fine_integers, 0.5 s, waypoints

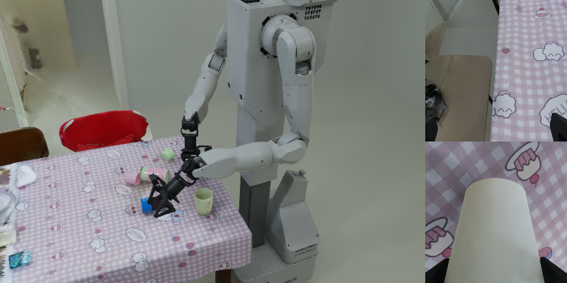R 325 -70 90, 13 36 -92, 59 72 36, 69. L 606 295 234, 80 8 -60, -1 -99 -14, 89. Base. Head 0 66. Camera 842 1433 1320, -32 -76 -56, -92 39 0
32456,-6973,9024,10043,29102,6105,6870,60597,29502,23416,-27044,1022,-13444,8928,0,0,0,0,11573

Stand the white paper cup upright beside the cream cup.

33350,-1703,10256,1013,27302,3257,6859,60600,29499,23410,-27042,1023,-13447,8928,-5,14,1,0,11575
